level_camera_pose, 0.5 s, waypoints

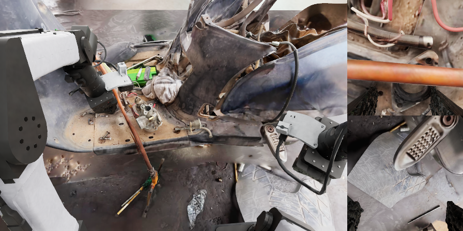R 319 427 158, 12 98 17, 55 -20 81, 79. L -178 528 347, 13 99 10, 49 2 -87, 53. Camera 556, 4 86 51, 100 -4 0
R580607289512598517555480581079 L455632337513599510549502413053

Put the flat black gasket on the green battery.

R580607289511598517555480581079 L457633335512599508549501413053
